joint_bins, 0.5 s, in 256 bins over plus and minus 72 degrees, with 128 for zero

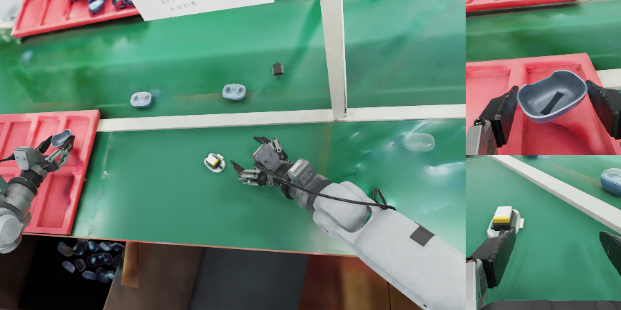R joints -26 45 -36 100 50 -8 -2, 527 51 27, 57 75 -35, 80 -61 0, 79. L joints 76 -3 -8 -89 -87 -17 1, 552 558 58, 93 0 -38, 0 -100 0, 62. Camera 145 -196 846, 39 29 -87, 12 -96 -27

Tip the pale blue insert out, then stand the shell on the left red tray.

128 128 128 128 128 128 128 201 127 123 128 129 133 129 127 110
